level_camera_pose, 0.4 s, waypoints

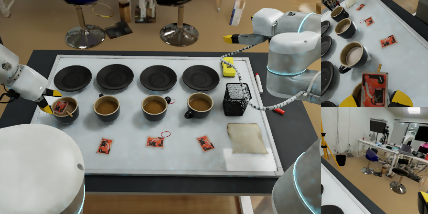R 298 594 891, -55 35 76, 76 -17 63, 134. L -341 702 591, 50 86 11, -43 35 -83, 44. Camera 831, 1 77 64, 100 -1 0
R574649473445535576576483563134 L415676398550586511457535417044

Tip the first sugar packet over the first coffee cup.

L417677379506600501405506469037
